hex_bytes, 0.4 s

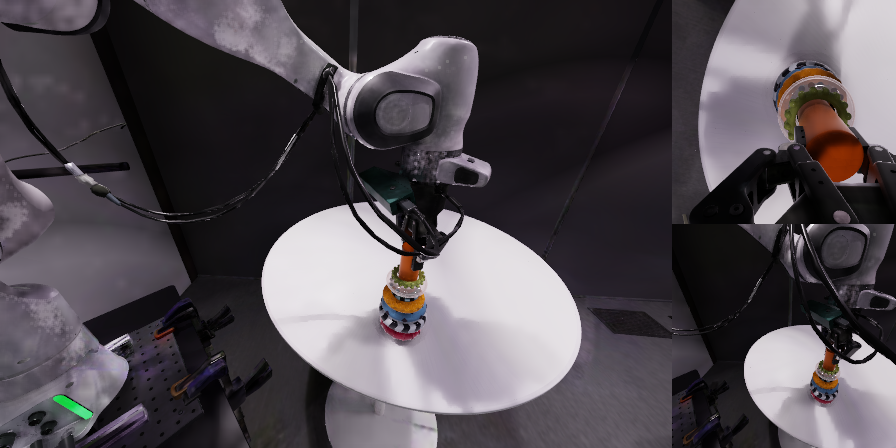R 145 293 382, -1 100 0, -24 0 97, 39. Camera 490, -1 48 88, 100 2 0

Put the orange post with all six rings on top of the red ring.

7E4808869800800800FEE
